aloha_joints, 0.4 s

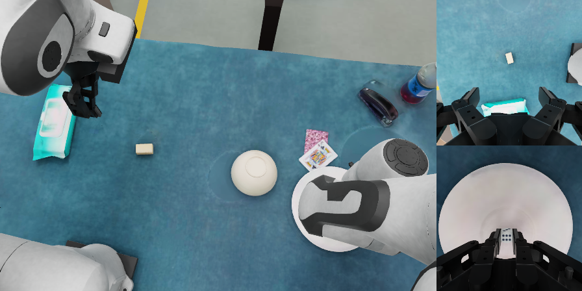R joints -11 -1 9 -173 1 168 94, 285 -261 31, -7 0 -100, -62 78 4, 17. L joints 1 -41 -1 -154 -1 112 44, 326 250 309, -2 0 -100, -100 -2 2, 85. Camera 81 -21 891, 31 8 -95, 24 -97 0
[0.010, -0.711, -0.010, -2.683, -0.009, 1.958, 0.768, 1.00, -0.186, -0.014, 0.151, -3.012, 0.011, 2.929, 1.637, 0.20]

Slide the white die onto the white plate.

[0.010, -0.711, -0.010, -2.683, -0.009, 1.958, 0.768, 1.00, -0.190, -0.015, 0.163, -3.016, 0.007, 2.935, 1.647, 0.01]
